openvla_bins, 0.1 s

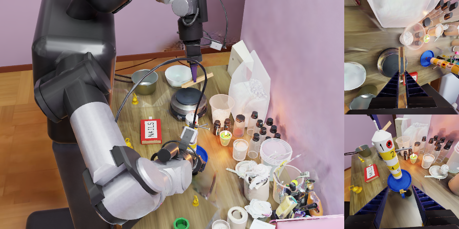R 55 129 1339, 24 -15 96, 92 34 -18, 64. L 85 -132 1553, 15 90 40, 7 39 -92, 17. Camera 1110, 0 -74 -67

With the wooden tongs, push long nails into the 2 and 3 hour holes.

129 132 127 119 131 136 158 126 124 135 130 124 126 35
